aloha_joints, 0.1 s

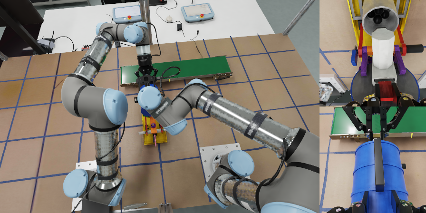R joints 132 -97 114 -130 -107 39, 355 13 284, 45 0 -89, 1 -100 0, 34. L joints -109 -131 -54 -126 78 -15, 482 16 217, -68 -2 -74, 2 -100 1, 20. Camera -36 -11 1019, 42 -3 -91, -11 -99 -2
[-1.901, -2.288, -0.944, -2.202, 1.360, -0.257, 0.23, 2.299, -1.686, 1.982, -2.270, -1.860, 0.678, 0.39]

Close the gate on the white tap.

[-1.901, -2.287, -0.956, -2.191, 1.360, -0.257, 0.00, 2.299, -1.686, 1.982, -2.270, -1.860, 0.678, 0.39]
